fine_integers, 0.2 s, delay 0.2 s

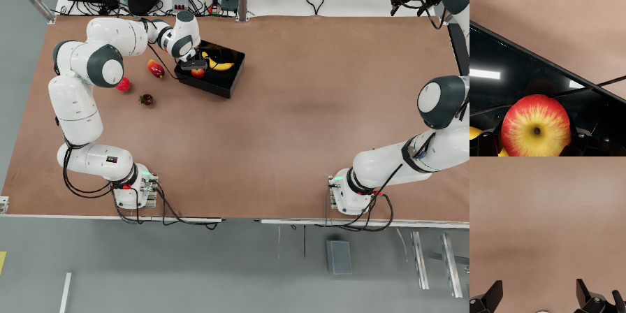R 526 -570 482, -7 -2 -100, -4 -100 2, 89. L 577 245 61, -2 2 -100, -13 99 2, 68. Camera -206 13 1176, 27 2 -96, 3 -100 -1
52597,-57014,48193,31190,-584,-1091,8909,57710,24505,6122,1998,-31144,-352,6813

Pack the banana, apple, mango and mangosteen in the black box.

52596,-57012,48196,31189,-583,-1090,8905,56639,24722,7017,1981,-30887,-389,2831
